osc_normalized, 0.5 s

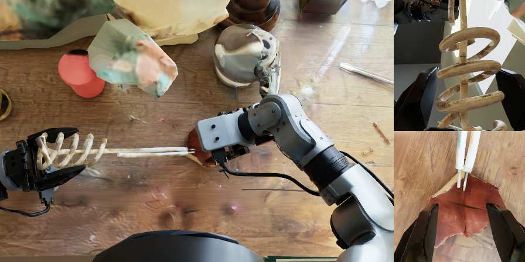R 248 -35 14, -19 58 -79, 95 30 -1, 45. L 214 174 124, 35 -92 15, 93 33 -18, 55. Camera 129 18 689, 21 -5 -98, 4 -100 6

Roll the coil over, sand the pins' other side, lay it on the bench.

[0.000, 0.000, 0.000, 0.000, 0.000, 0.000, -0.09, -0.007, -0.091, -0.004, 0.013, 0.011, -0.001, -0.28]
